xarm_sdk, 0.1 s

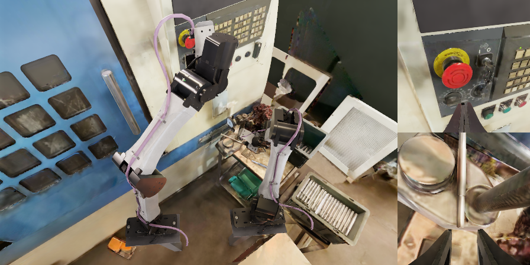R 415 -261 84, 51 41 -76, 82 -50 27, 22. L 388 -13 690, 97 17 -17, 17 -99 0, 0. Camera -145 14 1046, 56 -2 -83, -8 -100 -3
right.set_servo_cartesian([414.8, -261.0, 84.4, 160.1, -36.5, 70.6])
right.set_gripper_position(212)
left.set_servo_cartesian([387.7, -13.2, 690.0, 179.2, -80.1, 10.5])
left.set_gripper_position(0)

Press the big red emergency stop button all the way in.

right.set_servo_cartesian([420.4, -251.2, 68.3, 160.4, -36.4, 70.1])
right.set_gripper_position(206)
left.set_servo_cartesian([413.7, -4.3, 687.9, 178.0, -80.2, 11.5])
